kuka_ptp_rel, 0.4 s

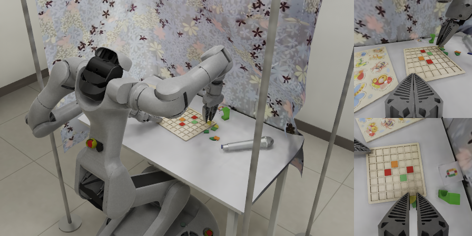R joints 31 -5 -130 -61 77 -43 40, 581 -11 43, 4 16 -99, 97 -26 0, 22. L joints 106 27 -7 -142 -26 52 -1, 451 194 19, 75 -25 -61, -32 -95 0, 0. Camera -855 -990 1234, 64 52 -56, 63 -77 0

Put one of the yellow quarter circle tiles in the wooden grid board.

R: PTP_REL {A1 -3.92, A2 8.58, A3 -0.63, A4 12.18, A5 -4.25, A6 3.29, A7 7.18}
R: GRIP(19.0)
